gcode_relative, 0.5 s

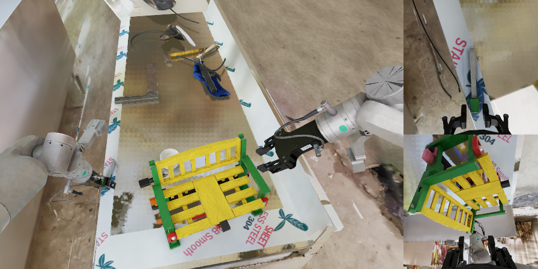R 437 -115 254, 18 64 -74, -97 24 -3, 37. L 576 308 24, 30 -8 -95, -26 -97 0, 26. Camera 121 71 694, 68 -10 -73, -15 -99 0

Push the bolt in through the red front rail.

T1 G91 G1 X0.0 Y0.0 Z0.0 A0.0 B0.0 C0.0 S38.1
T2 G91 G1 X2.0 Y0.4 Z-4.8 A-0.3 B0.3 C0.1 S0.0
